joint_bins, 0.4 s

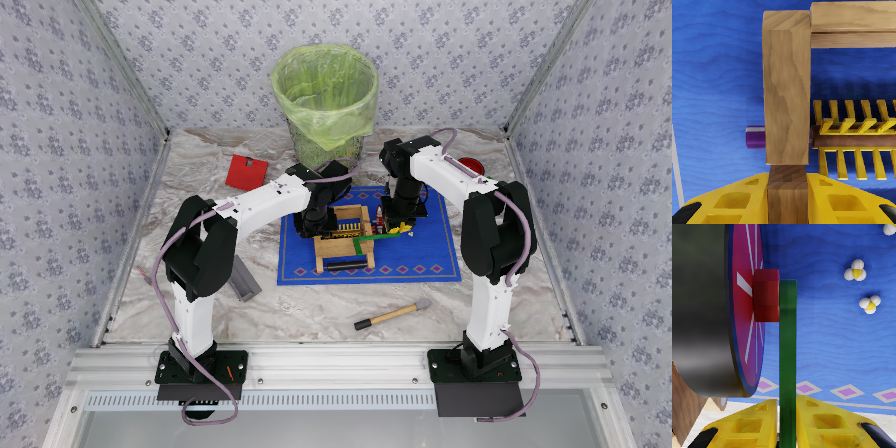R joints 22 116 93 -75 -7 18, 315 -153 89, -18 6 -98, 6 -100 -7, 8. L joints -41 115 90 -59 -5 -46, 314 51 73, 12 1 -99, 9 -100 0, 16. Camera -112 -2 853, 50 0 -87, 0 -100 -1

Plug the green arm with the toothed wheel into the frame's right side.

132 133 137 122 132 130 0 129 131 134 122 132 131 0
